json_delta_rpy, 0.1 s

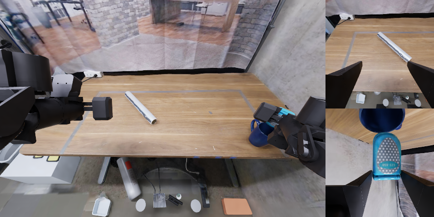R 362 -423 209, 73 -57 -38, 61 79 0, 49. L 353 258 268, 76 1 -65, 1 -100 0, 86. Camera 88 20 540, 68 1 -73, 1 -100 -1

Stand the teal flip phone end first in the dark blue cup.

{"right": {"position": {"x": -2.2, "y": -3.2, "z": -8.6}, "grip": 0.45}}
